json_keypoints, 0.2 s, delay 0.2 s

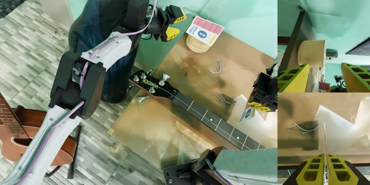R 149 -425 97, -8 -3 -100, -69 -72 7, 3. L 485 -298 79, 3 -100 -9, 5 -9 99, 59. Camera 56 -12 545, 37 -17 -91, -20 -98 10
{"right": {"points": [157.9, -421.7, 216.2, 156.4, -416.8, 95.8, 140.7, -433.2, 97.4]}, "left": {"points": [481.0, -178.2, 90.3, 486.5, -301.2, 118.4, 482.9, -294.1, 40.2]}}

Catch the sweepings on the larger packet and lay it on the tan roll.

{"right": {"points": [164.4, -423.7, 184.8, 162.2, -425.4, 64.4, 148.4, -439.8, 66.5]}, "left": {"points": [470.4, -188.2, 88.4, 474.9, -310.9, 118.3, 473.1, -304.6, 39.2]}}
